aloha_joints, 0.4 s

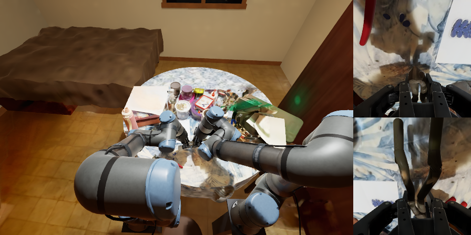R joints -47 -91 -132 -36 102 132, 373 -20 82, -1 27 -96, -100 -4 0, 38. L joints -93 -87 -136 -42 68 -99, 370 15 80, 5 -38 -92, 100 7 2, 32. Camera -125 64 937, 64 3 -77, 3 -100 -2
[-1.629, -1.526, -2.376, -0.740, 1.189, -1.722, 0.37, -0.812, -1.593, -2.306, -0.624, 1.774, 2.296, 0.44]

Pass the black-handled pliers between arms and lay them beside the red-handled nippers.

[-1.629, -1.524, -2.379, -0.739, 1.190, -1.723, 0.00, -0.812, -1.593, -2.306, -0.625, 1.777, 2.296, 0.07]
